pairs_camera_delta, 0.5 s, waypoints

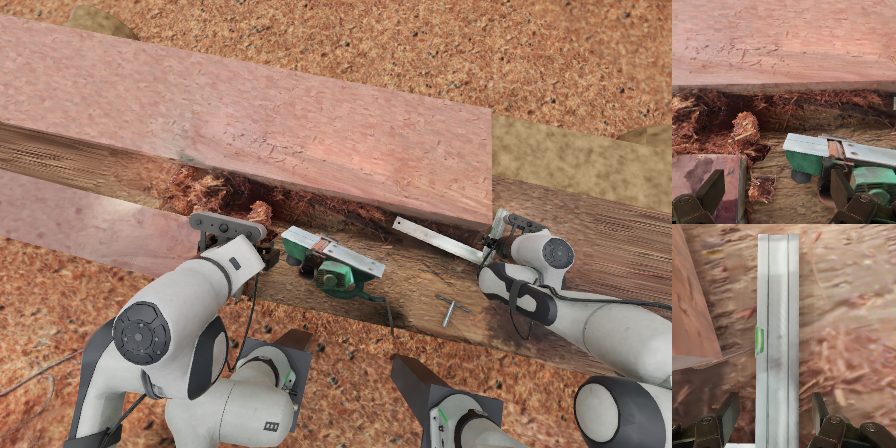R 526 74 1045, 9 3 100, 91 40 -9, 63. L -184 36 682, 11 -25 96, 97 22 -5, 88. Camera 1053, 0 -22 -98

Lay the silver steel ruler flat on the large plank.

R: position x=+1 y=+0 z=+0 rotation rx=+0.1 ry=+0.3 rz=+0.1 grip=+1
